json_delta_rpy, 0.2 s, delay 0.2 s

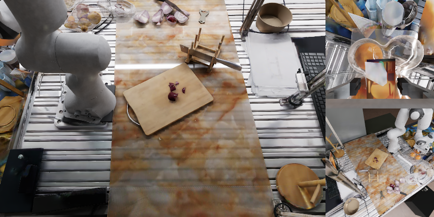R 272 282 113, 0 1 -100, 94 34 0, 64. Camera -375 -280 827, 40 1 -92, 0 -100 -1

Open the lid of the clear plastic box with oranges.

{"arm": {"position": {"x": -0.2, "y": 0.1, "z": 0.5}, "rotation": {"roll": 0.2, "pitch": 0.1, "yaw": 0.0}, "grip": 0.54}}
